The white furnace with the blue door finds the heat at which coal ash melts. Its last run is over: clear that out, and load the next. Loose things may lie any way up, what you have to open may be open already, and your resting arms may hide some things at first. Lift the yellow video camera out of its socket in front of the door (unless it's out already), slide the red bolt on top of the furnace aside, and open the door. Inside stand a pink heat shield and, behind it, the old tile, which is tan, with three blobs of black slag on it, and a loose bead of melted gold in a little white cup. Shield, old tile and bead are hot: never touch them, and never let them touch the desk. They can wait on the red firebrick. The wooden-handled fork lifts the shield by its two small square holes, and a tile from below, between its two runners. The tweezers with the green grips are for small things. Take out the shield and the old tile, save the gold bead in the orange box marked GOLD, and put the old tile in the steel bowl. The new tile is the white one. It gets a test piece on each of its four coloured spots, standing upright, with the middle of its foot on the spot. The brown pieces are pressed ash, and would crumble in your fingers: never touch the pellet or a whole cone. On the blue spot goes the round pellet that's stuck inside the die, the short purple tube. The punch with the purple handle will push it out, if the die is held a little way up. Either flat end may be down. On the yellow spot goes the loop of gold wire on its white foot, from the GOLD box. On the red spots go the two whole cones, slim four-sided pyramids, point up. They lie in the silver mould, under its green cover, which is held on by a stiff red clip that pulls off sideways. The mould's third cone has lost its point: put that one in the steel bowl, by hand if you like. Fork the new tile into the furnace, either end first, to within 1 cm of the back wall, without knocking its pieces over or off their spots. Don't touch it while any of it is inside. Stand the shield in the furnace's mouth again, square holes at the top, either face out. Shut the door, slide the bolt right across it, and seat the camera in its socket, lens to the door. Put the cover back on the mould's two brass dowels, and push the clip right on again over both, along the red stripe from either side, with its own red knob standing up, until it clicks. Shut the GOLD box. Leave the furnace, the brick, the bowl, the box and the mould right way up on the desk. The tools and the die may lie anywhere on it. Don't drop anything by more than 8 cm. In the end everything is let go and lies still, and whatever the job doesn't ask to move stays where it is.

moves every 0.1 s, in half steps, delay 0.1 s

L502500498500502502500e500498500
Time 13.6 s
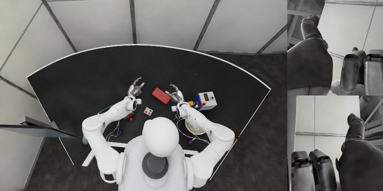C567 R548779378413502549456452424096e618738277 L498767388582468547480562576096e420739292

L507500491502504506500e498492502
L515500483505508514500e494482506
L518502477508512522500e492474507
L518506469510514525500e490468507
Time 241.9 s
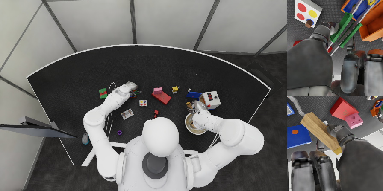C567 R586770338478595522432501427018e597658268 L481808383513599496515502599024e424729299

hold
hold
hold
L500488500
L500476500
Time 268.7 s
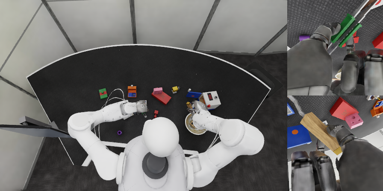C567 R586770338478595522432501427018e597658268 L499797336505599515588488546019e410716291

L610478470476492448500e518570501
L607470476474488444500e520576495
L597462485474482442500e519580487
L584454496472476440500e518584477
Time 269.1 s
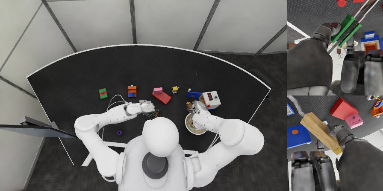C567 R586770338478595522432501427018e597658268 L522792331544590501574464557019e413731290

L565450513467470438500e520586467
L538454529468464440500e519584459
L511462543468458442500e516580449
L484476555468454444500e516574441
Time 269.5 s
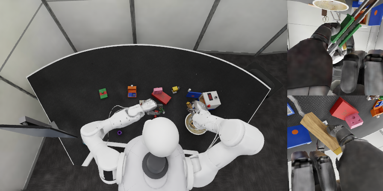C567 R586770338478595522432501427018e597658268 L534781336579561499537453580019e417749282

L458494561468452448500e515568435
L436512561469450454500e515558433
L418528558469448460500e513550431
L407540549472450468500e511542433
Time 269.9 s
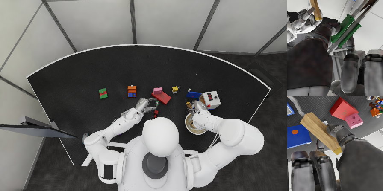C567 R586770338478595522432501427018e597658268 L521781351593527526482472594019e421763267

L404548537474456474500e510532437
L410552525478460477500e508524445
L421546516483466483500e507518455
L440536508487476489500e506512466
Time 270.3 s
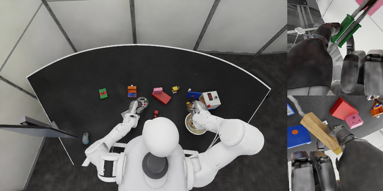C567 R586770338478595522432501427018e597658268 L504790357586519547454491588019e422769257

L466522502494486494500e503506480
L488508501e502502494
hold
hold
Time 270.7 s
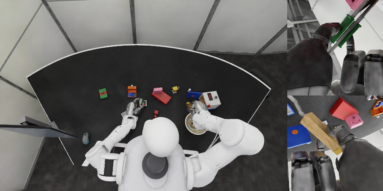C567 R586770338478595522432501427018e597658268 L498794357582518554446496584019e423770252

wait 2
L498510498498502498500
L496522498
L498518498498502500500
L502512500
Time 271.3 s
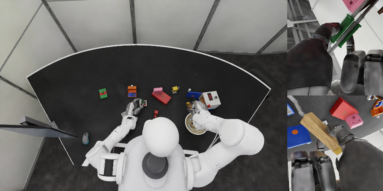C567 R586770338478595522432501427018e597658268 L497797357583518553447498585019e424771252

L502512500e517512489
L502512500e519514487
L502514498
L500514500
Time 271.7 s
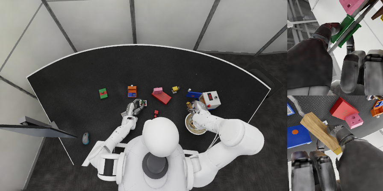C567 R586770338478595522432501427018e597658268 L497799357583518552447498585019e426772251

L500514500
L500506500
hold
L498502500498500504514
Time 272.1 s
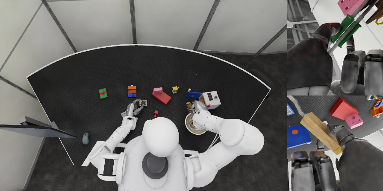C567 R586770338478595522432501427018e597658268 L497801357583518552447498585019e427773251

L494504498495500508514
L496502498496500506506
Le506504494
Le508506493
